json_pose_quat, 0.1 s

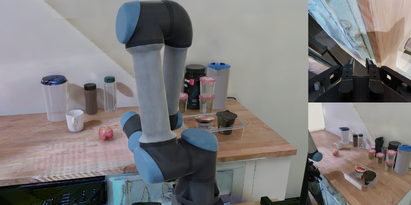R 184 15 -9, 41 -59 -70, 66 -35 67, 28. Camera -929 338 710, 92 -19 -35, -20 -98 0
{"arm": {"position": [0.184, 0.015, -0.009], "rotation": [0.384, 0.819, 0.424, 0.050], "gripper": 0.028}}

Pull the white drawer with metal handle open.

{"arm": {"position": [0.191, 0.019, -0.048], "rotation": [0.387, 0.783, 0.485, 0.048]}}
